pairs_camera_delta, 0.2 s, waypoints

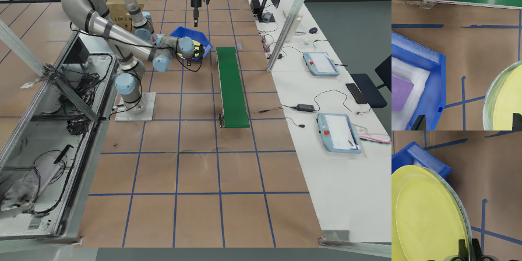R -44 -496 1160, 1 -21 98, 1 98 21, 9. L 2 -749 1228, -1 83 56, -3 56 -83, 88. Camera 967, -2 -50 -87

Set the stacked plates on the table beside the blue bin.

R: position x=+0 y=+0 z=+0 rotation rx=-0.1 ry=+0.0 rz=-0.1 grip=-9 | L: position x=-47 y=+56 z=+8 rotation rx=-15.5 ry=-0.9 rz=-1.5
